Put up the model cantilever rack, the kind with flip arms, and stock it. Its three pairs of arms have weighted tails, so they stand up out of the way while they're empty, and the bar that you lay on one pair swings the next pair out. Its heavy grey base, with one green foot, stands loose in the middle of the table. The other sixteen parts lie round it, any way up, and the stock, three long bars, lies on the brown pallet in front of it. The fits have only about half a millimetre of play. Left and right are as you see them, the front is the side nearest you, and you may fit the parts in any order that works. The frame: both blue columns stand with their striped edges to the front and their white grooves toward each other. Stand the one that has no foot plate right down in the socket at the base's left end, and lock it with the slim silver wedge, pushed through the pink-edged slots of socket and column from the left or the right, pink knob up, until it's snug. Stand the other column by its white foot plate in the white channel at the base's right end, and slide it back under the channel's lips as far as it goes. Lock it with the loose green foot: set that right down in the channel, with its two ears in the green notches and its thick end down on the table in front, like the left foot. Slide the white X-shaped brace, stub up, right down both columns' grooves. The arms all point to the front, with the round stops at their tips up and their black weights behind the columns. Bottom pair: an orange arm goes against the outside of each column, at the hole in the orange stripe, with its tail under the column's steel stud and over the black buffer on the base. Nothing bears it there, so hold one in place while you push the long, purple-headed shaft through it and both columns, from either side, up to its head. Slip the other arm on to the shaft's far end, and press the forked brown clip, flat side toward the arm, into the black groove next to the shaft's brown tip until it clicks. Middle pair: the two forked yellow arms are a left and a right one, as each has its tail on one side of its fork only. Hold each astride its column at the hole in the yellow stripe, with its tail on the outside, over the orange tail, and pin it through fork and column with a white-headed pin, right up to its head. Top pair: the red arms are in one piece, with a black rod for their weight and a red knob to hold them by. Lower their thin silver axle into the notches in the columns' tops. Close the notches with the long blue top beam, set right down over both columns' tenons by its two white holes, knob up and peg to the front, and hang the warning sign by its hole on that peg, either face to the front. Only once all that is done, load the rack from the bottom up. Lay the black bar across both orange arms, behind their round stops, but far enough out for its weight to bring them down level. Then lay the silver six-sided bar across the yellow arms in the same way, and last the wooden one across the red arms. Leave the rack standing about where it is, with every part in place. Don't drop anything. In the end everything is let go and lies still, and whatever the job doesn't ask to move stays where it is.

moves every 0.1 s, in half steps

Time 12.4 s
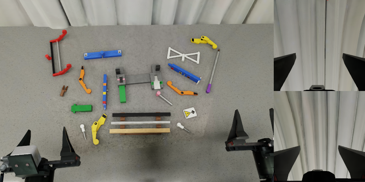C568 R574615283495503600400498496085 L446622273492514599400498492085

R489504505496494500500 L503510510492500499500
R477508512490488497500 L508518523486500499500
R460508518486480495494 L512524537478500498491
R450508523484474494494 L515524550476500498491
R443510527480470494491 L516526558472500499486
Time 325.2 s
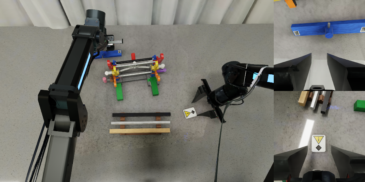C568 R559682304450586487474500597051 L468674371502587549400503499027

L481520492498486504500
L485514492498490504500
L488496503504490502500
L487492505506492503500
L488496503504492502500
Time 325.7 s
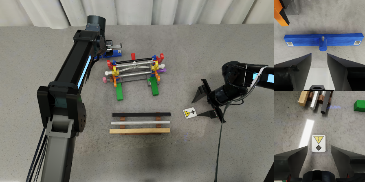C568 R559682304450586487474500597051 L465679368498589545400502493027

L488498503504492502500
L490496503504492502500
L491492505504494502500
L493488507504496502500
L495486508
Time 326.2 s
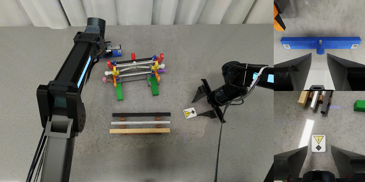C568 R559682304450586487474500597051 L464681368496589545400501491027

L495486508
L495490506
L496492504
L496496502
L498496502
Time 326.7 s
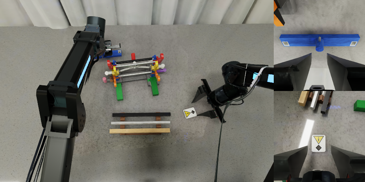C568 R559682304450586487474500597051 L464680368495589546401500490027

L500496502
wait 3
L500510504
L499522508
L499526506
L498538496
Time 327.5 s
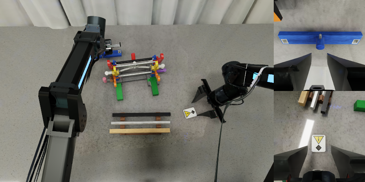C568 R559682304450586487474500597051 L464680370495588548401500489027

L498534496
L498528500
L498528500
L498530496
L498532496
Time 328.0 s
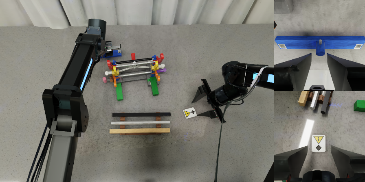C568 R559682304450586487474500597051 L464684371495588548401500489027

L498526496
L497522494496500500473
L497518494498500500473
L499516494498500500485
L501516494496500500485
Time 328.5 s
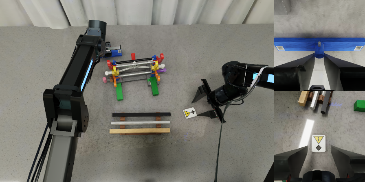C568 R559682304450586487474500597051 L463685371495587548401500489016

L501516494496500500485
L501516492
L501514492
L501514494
L501512494
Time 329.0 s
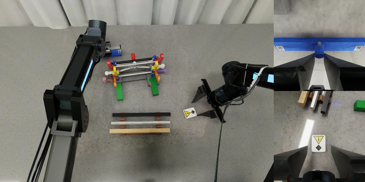C568 R559682304450586487474500597051 L463685372495587548401500489016

L499512494
L499510494
L501510494
L499510494
L499510494
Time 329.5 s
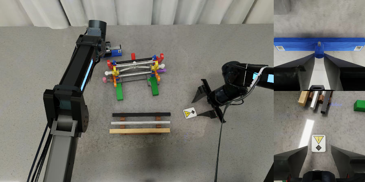C568 R559682303450586487474500597051 L463685372495587549401500489016

L499510494
L499510494
L499510494
L499510494
L499510494
L502486496
L504462498500500500490
L515432489
L529402489
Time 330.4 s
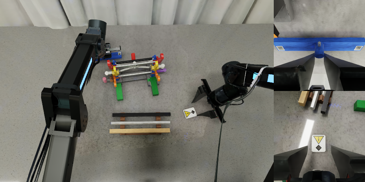C568 R559682303450586487474500597051 L464682368495590544401500489016

L549374489510500499490
L560366482512500499490
L567376472510498501490
L565384468510498501490
L568392458508498501490
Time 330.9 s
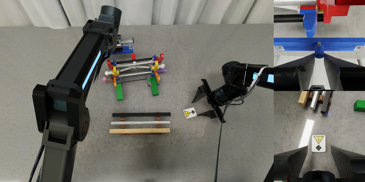C568 R559682303450586487474500597051 L479660359495589545401500489016

L571396455508496501490
L562410458508496501490
L556424459506496501490
L561440456
L558460461499506494490
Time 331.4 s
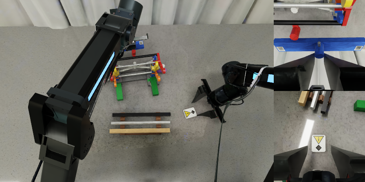C568 R559682303450586487474500597051 L489644352490586550401498483016

L554472459497508494490
L548480458496506496490
L552482457494508495490
L556486457493510493490
L550492459493510493490
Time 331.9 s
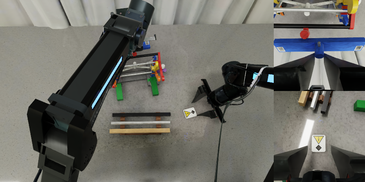C568 R559682303450586487474500597051 L493640348488585551402497482016

L542496466491510493490
L541504470491510493490
L542510466491510491490
L544512464491510493490
L546516460489512493490
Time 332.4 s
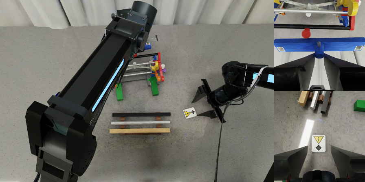C568 R559682304450586487474500597051 L494639347487584553402497480016

L548518458487512493490
L548520460487514491490
L548518460485514490490
L548518460483516490490
L548518460483516490490
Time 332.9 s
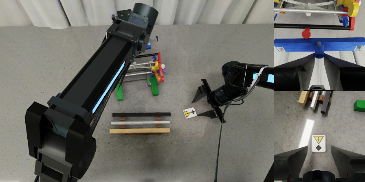C568 R559682304450586487474500597051 L494639347486583554402497479016

L548518460483516490490
L548518460483516490490
L546518462483516490490
L546518462483516490490
L546520462483516490490
L544520462483514490490
L544518464483514490490
L544518464483514490490
L544518464483516490490
L542520466483514490490
L542520466483514490490
L542520466485514490490
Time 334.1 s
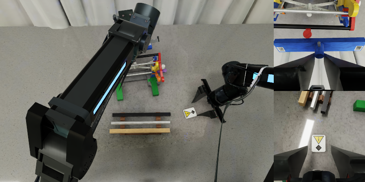C568 R559682304450586487474500597051 L495639346486583554402497479016

L540520466485514490490
L542520466485514490490
L542520466483514490490
L542520466483514490490
L540520466483514490490
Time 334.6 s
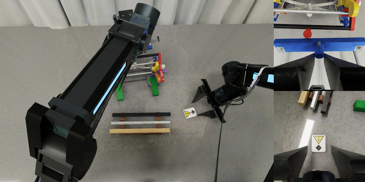C568 R559682303450586487474500597051 L495639346486583554402497479016

L540520466483514490490
L540520466483514490490
L500500500500500500490
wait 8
R491482507499502506500
R482466516499504512500
R463444529496506524483
R450430537493508531483
R440428542492510537474
